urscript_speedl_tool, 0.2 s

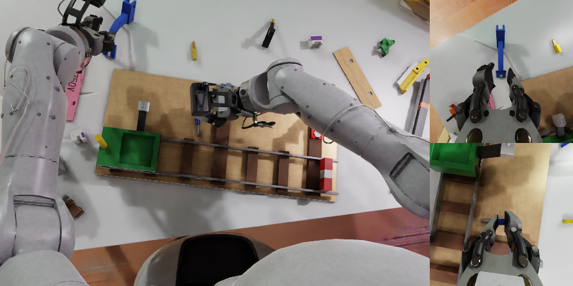R 67 826 275, -71 70 -5, -7 0 100, 12. L -155 772 448, 26 72 64, 93 0 -37, 26. Camera 868, 13 96 24, 99 -14 0

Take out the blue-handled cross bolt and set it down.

speedl(in_tool([0.000, 0.003, -0.002, 0.02, 0.02, 0.00]), a=5) # right
rq_move(195) # right
speedl(in_tool([0.000, 0.000, 0.000, 0.00, 0.00, 0.00]), a=5) # left
rq_move(199) # left
